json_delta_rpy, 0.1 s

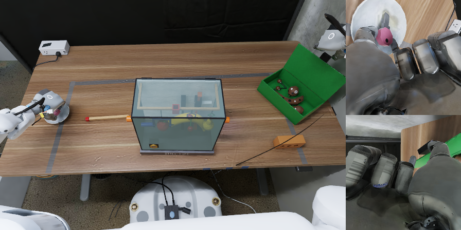R 628 -612 266, 37 -67 -64, -87 -49 1, 34, tips -63 -143 230, -61 -186 230, -28 -145 132, -7 -147 129, 13 -153 122. L 570 511 39, 19 48 -85, 97 -22 9, 28, tips -67 148 218, -68 188 219, -33 152 123, -12 153 120, 8 160 113. Camera 33 31 868, 51 -3 -86, -7 -100 0

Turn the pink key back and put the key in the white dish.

{"right": {"grip": 0.38}, "left": {"grip": 0.00}}
